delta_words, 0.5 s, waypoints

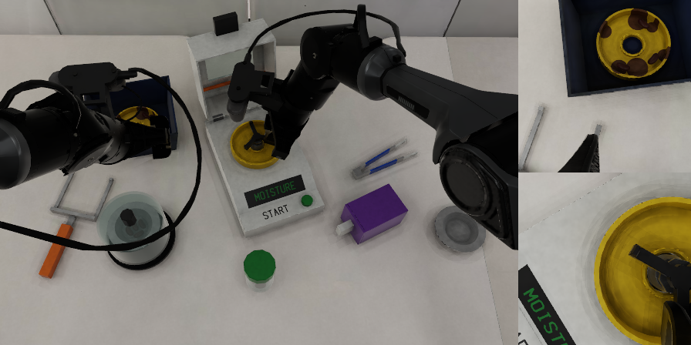R 18 632 415, -29 95 5, 17 0 98, 6. L -194 572 367, -4 86 51, 100 -1 10, 96. Camera 713, 0 87 49, 100 0 0

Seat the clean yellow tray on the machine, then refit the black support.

R right 1 down 6 near 1 tipaway 0 close 6 L right 1 tipaway 0 open 1
